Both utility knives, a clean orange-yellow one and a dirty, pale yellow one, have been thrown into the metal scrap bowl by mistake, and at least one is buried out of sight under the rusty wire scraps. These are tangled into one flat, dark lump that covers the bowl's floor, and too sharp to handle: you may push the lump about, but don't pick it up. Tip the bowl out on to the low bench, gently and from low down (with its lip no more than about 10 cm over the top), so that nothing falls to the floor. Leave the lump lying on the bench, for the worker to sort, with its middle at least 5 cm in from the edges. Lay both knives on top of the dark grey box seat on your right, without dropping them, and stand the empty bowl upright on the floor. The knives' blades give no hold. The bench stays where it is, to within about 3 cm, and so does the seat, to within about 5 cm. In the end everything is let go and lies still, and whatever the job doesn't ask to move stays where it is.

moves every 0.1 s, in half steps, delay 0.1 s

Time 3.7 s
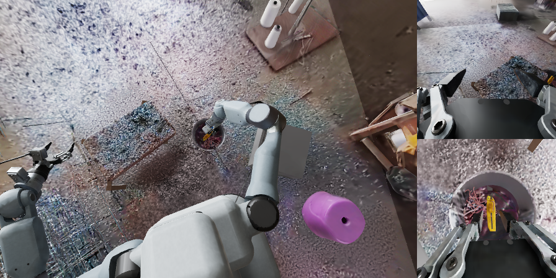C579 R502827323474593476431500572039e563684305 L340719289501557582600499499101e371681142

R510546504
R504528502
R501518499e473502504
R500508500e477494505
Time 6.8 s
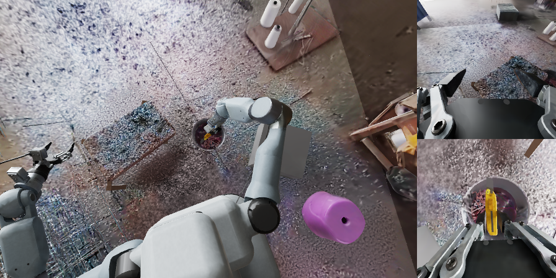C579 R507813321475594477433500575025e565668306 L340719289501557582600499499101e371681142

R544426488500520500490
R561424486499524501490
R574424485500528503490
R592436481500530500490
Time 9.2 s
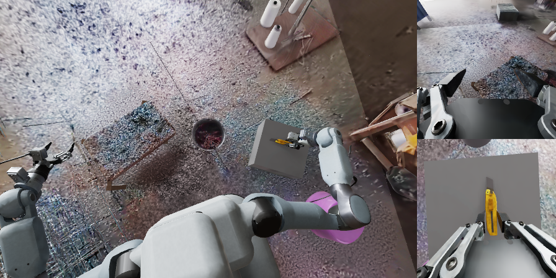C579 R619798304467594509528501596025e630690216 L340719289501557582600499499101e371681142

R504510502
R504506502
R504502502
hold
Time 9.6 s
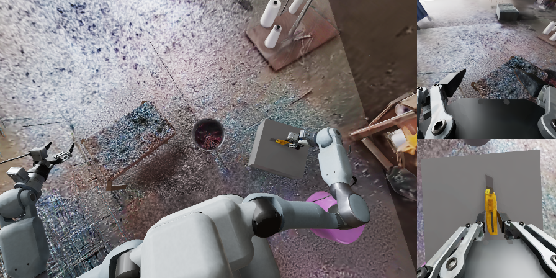C579 R619799305467594509528501596025e630690217 L340719289501557582600499499101e371681142

hold
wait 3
R501502501500500500518
R500500500500500500518
R499500499500500500516
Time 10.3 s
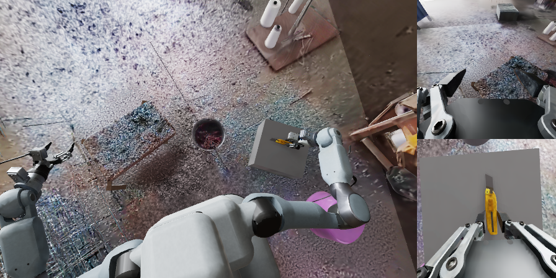C579 R620800305467594509528500596031e630690217 L340719289501557582600499499101e371681142

R497498500500500500505
R496498501
hold
hold
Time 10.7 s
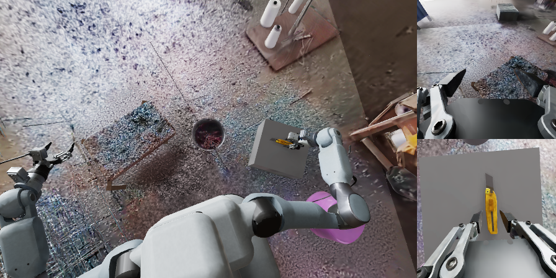C579 R620800305467594509528500596042e630690217 L340719289501557582600499499101e371681142

R499476501
R500454500
R500430503
R500418500
R500420503e506466483
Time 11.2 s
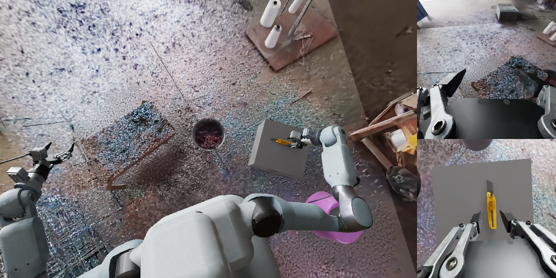C579 R619790304467594509529501596042e631688214 L340719289501557582600499499101e371681142

R500428503e507462487
R501450499
R500466500
R500484500
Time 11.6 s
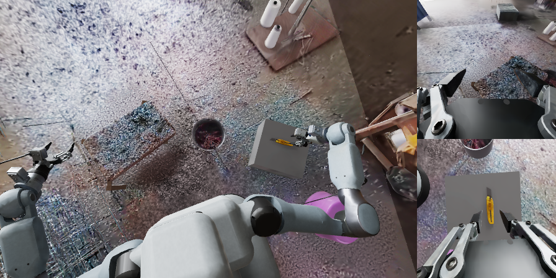C579 R619777305467594509528500596042e631683212 L340719289501557582600499499101e371681142

R500494500e504484502
Re503484503
hold
hold
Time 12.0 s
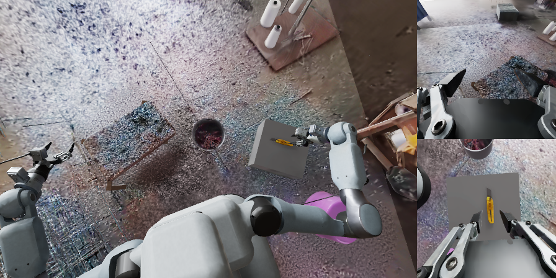C579 R620776305467594509529501596042e632681212 L340719289501557582600499499101e371681142

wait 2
L500504500e501502499
L500512494e503508497
L502526490499502499500e506518494
L507540485499502496500e510528493
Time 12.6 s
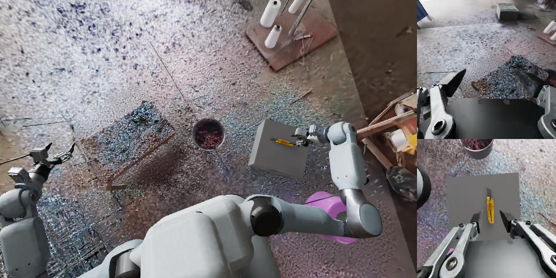C579 R619776305467594509528500596042e632681212 L340721288501557582600499499101e372682142

L512552483499504493500e513538493
L522566485499506493500e514546495
L533576491497508491500e517556500
L552586497499512490500e520564506
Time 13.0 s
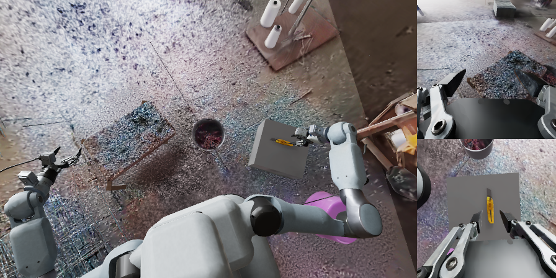C579 R619776305467594509528500596042e632681212 L343732285506558581600495495101e374690141

L572590506499516487500e521572513
L596596517499520487500e522578523
L619592533500526486500e522580537
L649588546500532486500e521582551
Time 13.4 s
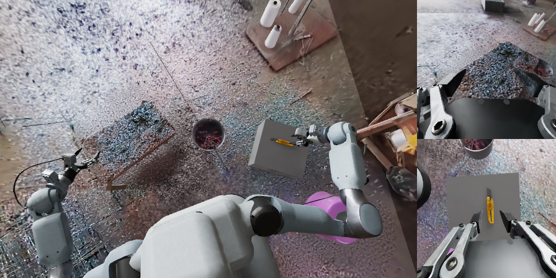C579 R619776305467594509528500596042e632681212 L359751287521558578598488483101e378704145

L671578555502538487500e521582566
L695562563503544489500e521580580
L712548566504550493500e520572594
L726532564507556496500e519564607
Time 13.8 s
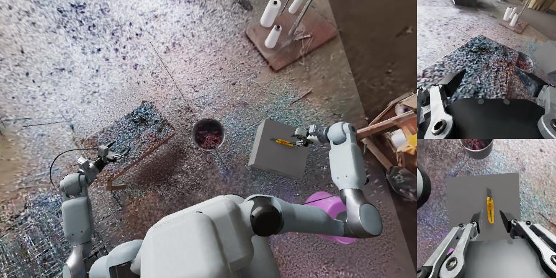C579 R619776305467594509528500596042e632681212 L394766297546556569588481457101e383720158

L733518554507560499500e520552616
L730508541507562504500e520540625
L723498528508564512500e519526631
L708494512510566516500e519512633
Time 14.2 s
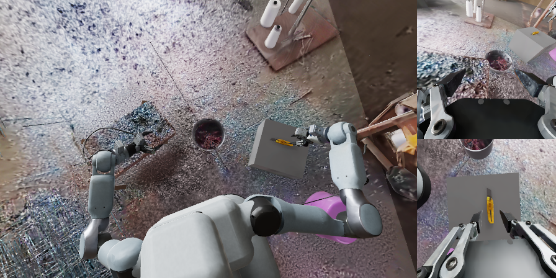C579 R619776305467594509528500596042e632681212 L440771306570554546563485423101e387730181

L688494498511566520500e519498633
L660500488511562526500e519486628
L635502479512560530500e521476624
L607506476512556533500e521468615
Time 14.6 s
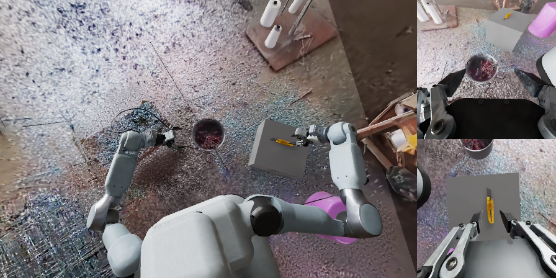C579 R619776305467594509528500596042e632681212 L476771305575564517524498403101e391730206

L580510477512552533500e521462604
L557514479511546531500e519458592
L537514484509538530500e518458580
L520514486508532528500e517462564
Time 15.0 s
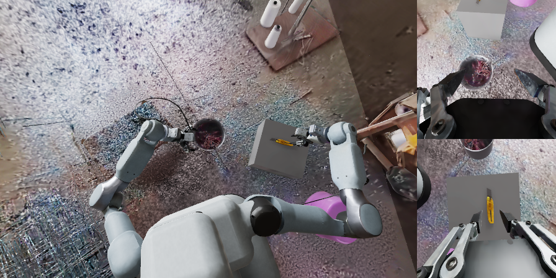C579 R619776305467594509528500596042e632681212 L491773300561579499489507401101e395723226

L510510490506526524500e516468551
L504508496507518519500e510474537
L501504499504510510500e505484520
L501502499501504504500e503492509
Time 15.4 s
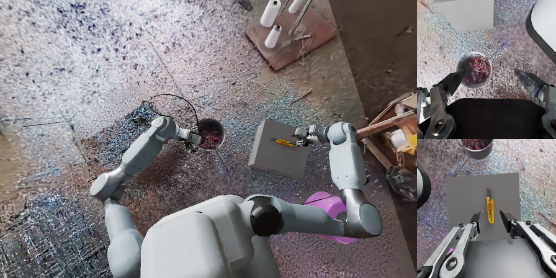C579 R619776305467594509528500596042e632681212 L493775299548587494473509404101e398717235

hold
hold
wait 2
L500530500500500500495
L499562501500500500495
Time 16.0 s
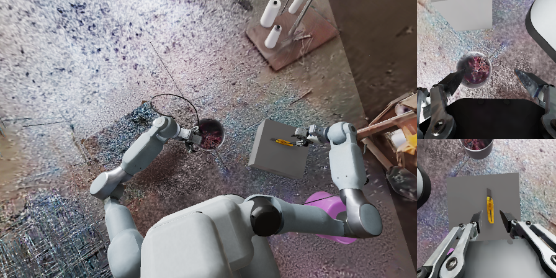C579 R619776305467594509528500596042e632681212 L493776299547588494471509405101e398717236

L499598496499500501490e504508496
L500614494499500501492e509510497
L495628491497502503487
L496634493497500500490
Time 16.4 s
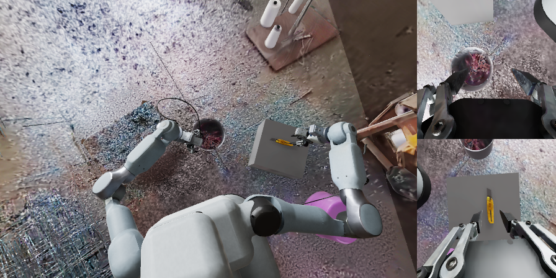C579 R619776305467594509528500596042e632681212 L493794300547588495471510405091e400719235

L496622493497500500488
L496606493496498501493
L499572496499498501494
L497550494
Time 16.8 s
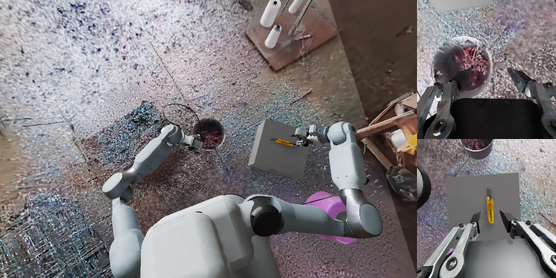C579 R619776305467594509528500596042e632681212 L493816299547588494471509405078e406725234

L499524499
L500510497
hold
hold
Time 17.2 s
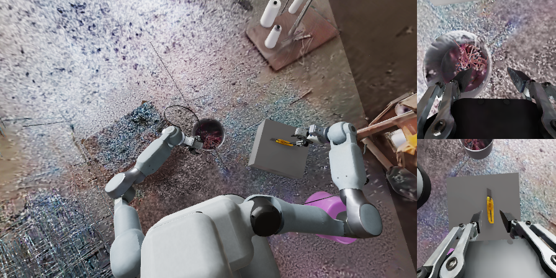C579 R619776305467594509528500596042e632681212 L493820299547588494471509405076e408727233

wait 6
L506508500500500500493
L513514502500500500493
L520526500499500499487
L523532501499500499490
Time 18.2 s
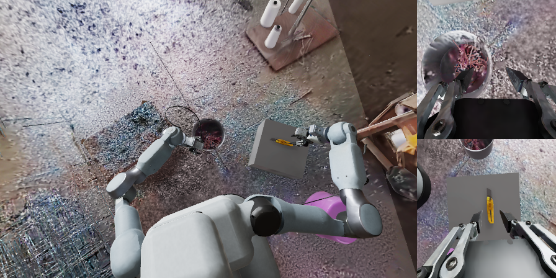C579 R619776305467594509528500596042e632681212 L494822299547588494471509405069e409727234

L518544499499500501480
L516552499499500501485
L510556499499500501478
L501558499499500501485
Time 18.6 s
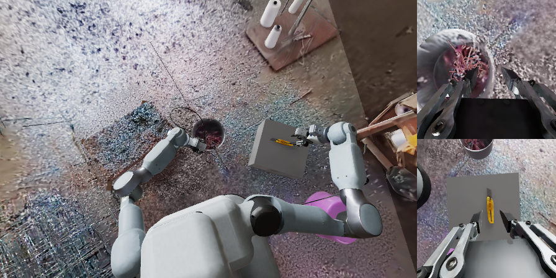C579 R619776305467594509528500596042e632681212 L498831299547588494470509405048e415730235

L499550499500500500490
L499542499
L499528499
L501516499
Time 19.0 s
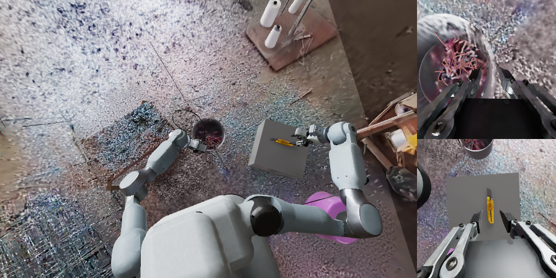C579 R619776305467594509528500596042e632681212 L498840299547588494470509405036e420732235

L500506500
hold
hold
hold
L503500500500500500464
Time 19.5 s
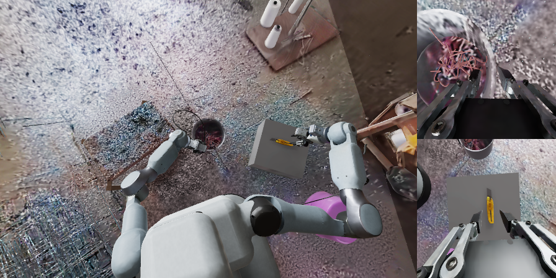C579 R619776305467594509528500596042e632681212 L498841299547588494470509405036e421732236

L501500501500500500464
L501500501500500500475
L500502497499500501492
L500502497499500501492
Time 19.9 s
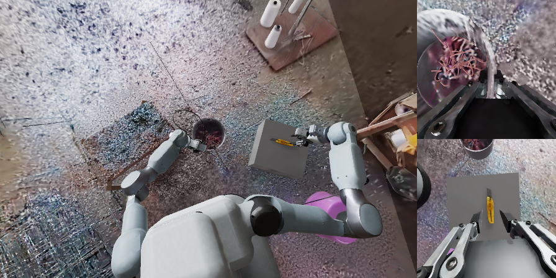C579 R619776305467594509528500596042e632681212 L499841299547588494471510405009e421732236

L500502497499500501492
L499490496
L499478496
L499466499
L500458506
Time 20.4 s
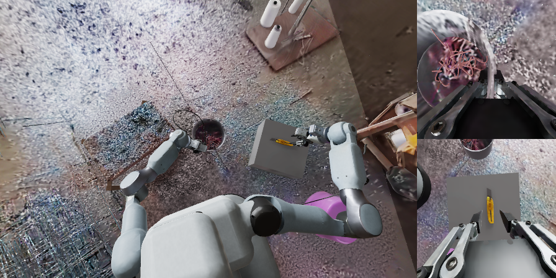C579 R619776305467594509528500596042e632681212 L498839298546588493470508405009e420732235

L504454510
L508452514
L507462513
L507470513
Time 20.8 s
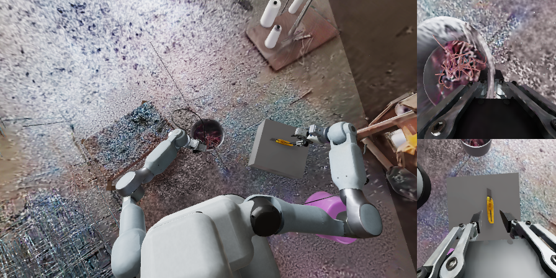C579 R619776305467594509528500596042e632681212 L498833297546589492470507405009e417731235

L504480510
L504486510
L504488510
L504488510
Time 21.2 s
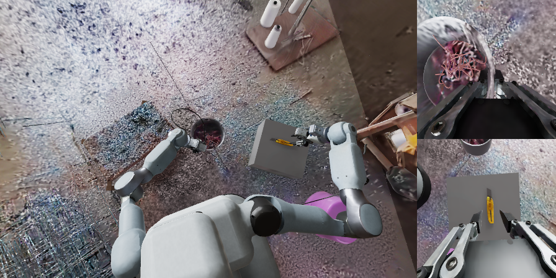C579 R619776305467594509528500596042e632681212 L498831297546589492470507405009e416730235

L504488510
L503492509
L500496506
hold
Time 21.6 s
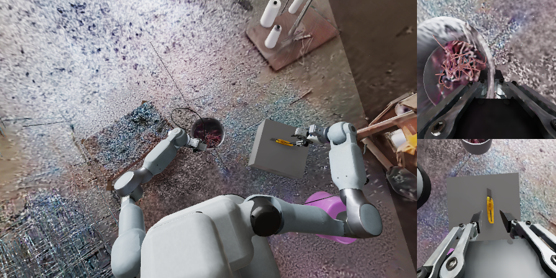C579 R619776305467594509528500596042e632681212 L498830298546588493470508405009e415730235

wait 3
L497472500
L492446500
L489414503
L491398503
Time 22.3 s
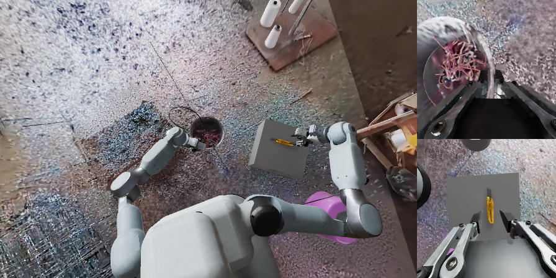C579 R619776305467594509528500596042e632681212 L496823298546588493471508405009e411728235

L490386501504502499492
L489382503
L486380500
L486380502
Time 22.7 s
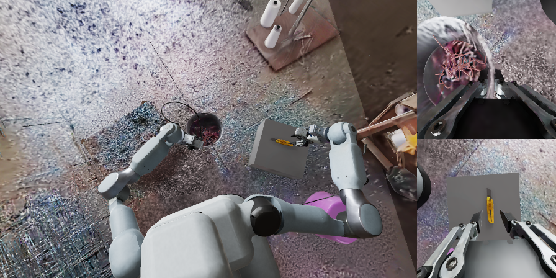C579 R619776305467594509528500596042e632681212 L493802298546588494471508405009e402721234

L480382502e452442510
L476384504e450434511
L462400503504496502492
L456414503503490500492
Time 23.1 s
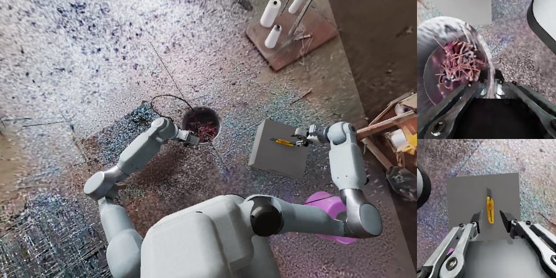C579 R619776305467594509528500596042e632681212 L489779299547588495471509405009e393711235

L449438504500480500492
L445454511501470501492e448460466
L436478514501460501492e447470453
L429494512501456501492
